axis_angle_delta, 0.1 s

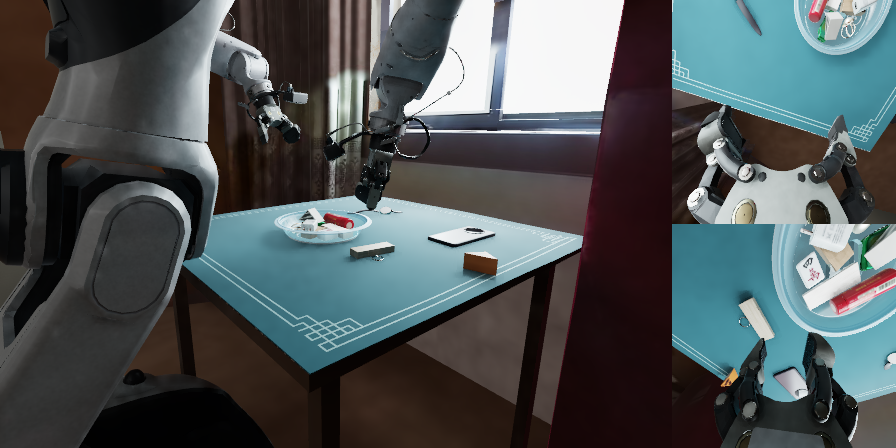R 367 -77 95, -18 13 -98, 56 83 1, 53. L 399 325 202, 15 -45 -88, -95 -32 0, 120. Camera -192 -656 259, 61 75 -25, 78 -63 0

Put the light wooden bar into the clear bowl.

right position: -0.2 -2.7 -0.2; rotation: -0.03 -0.04 1.00 8.8; gripper: 5.4
left rotation: -0.87 0.28 -0.40 0.1; gripper: 12.1
